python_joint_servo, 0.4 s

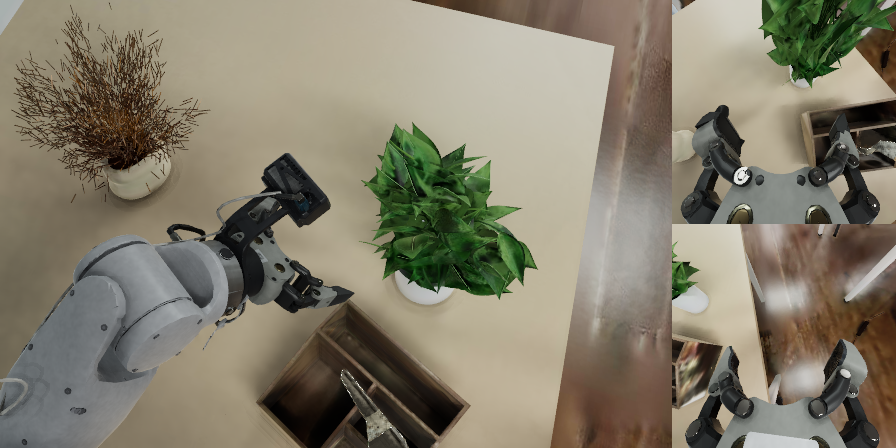R joints -88 -80 93 -125 -76 -3 64, 462 -244 193, 81 13 -58, 14 -99 -3, 121. L joints 82 -83 -90 -121 76 -9 -69, 473 217 198, 74 -18 -64, -25 -97 -1, 121. Camera 236 7 905, 36 27 -90, 60 -80 0
right.servo_j([-1.535, -1.392, 1.624, -2.190, -1.322, -0.048, 1.111])
right.gripper.move(0.121)
left.servo_j([1.435, -1.451, -1.567, -2.113, 1.335, -0.160, -1.210])
left.gripper.move(0.121)

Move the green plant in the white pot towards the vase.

left.servo_j([1.284, -1.447, -1.506, -1.970, 1.298, -0.203, -1.301])
